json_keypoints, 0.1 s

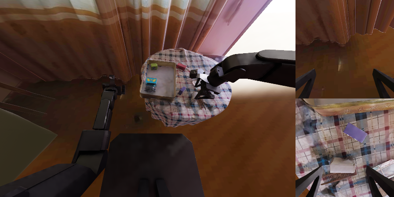R 464 -230 64, 7 21 -98, 97 -26 2, 75. L 616 265 -82, 86 8 -51, 1 -99 -14, 99. Base. Camera 219 28 418, 50 0 -87, 0 -100 0
{"right": {"points": [455.0, -254.6, 180.8, 417.8, -217.4, 62.9, 509.8, -242.4, 64.6]}, "left": {"points": [513.4, 255.2, -20.9, 617.1, 206.1, -90.1, 615.4, 324.3, -73.6]}, "base": [0.0, 0.0, 0.000]}

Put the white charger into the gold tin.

{"right": {"points": [452.7, -256.7, 168.3, 414.0, -219.1, 50.7, 507.5, -244.8, 51.7]}, "left": {"points": [513.3, 255.2, -21.0, 617.0, 206.2, -90.4, 615.2, 324.3, -73.8]}}
